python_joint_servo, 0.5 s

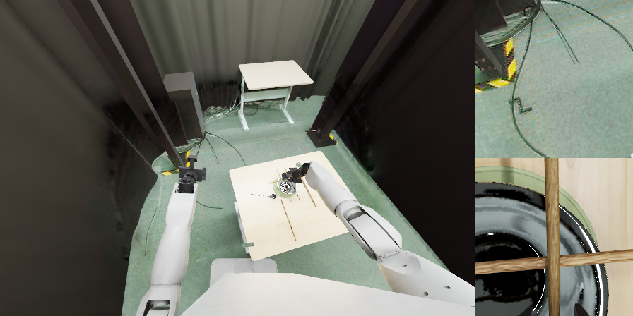R joints -29 -23 34 38 42 21 51, 631 -286 74, 14 34 -93, 96 19 21, 22. L joints -7 8 1 -98 -1 39 0, 590 295 274, 79 10 -61, 0 -99 -15, 89. Torso joints -135. Base. Camera 159 59 999, 57 0 -82, 0 -100 1
right.servo_j([-0.514, -0.402, 0.587, 0.659, 0.730, 0.369, 0.888])
right.gripper.move(0.022)
left.servo_j([-0.118, 0.136, 0.019, -1.710, -0.019, 0.687, 0.000])
left.gripper.move(0.089)
torso.move(-0.135)
base.move(0.000, 0.000, 0.000)

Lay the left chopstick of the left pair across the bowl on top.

right.servo_j([-0.465, -0.431, 0.526, 0.812, 0.672, 0.216, 0.957])
right.gripper.move(0.023)
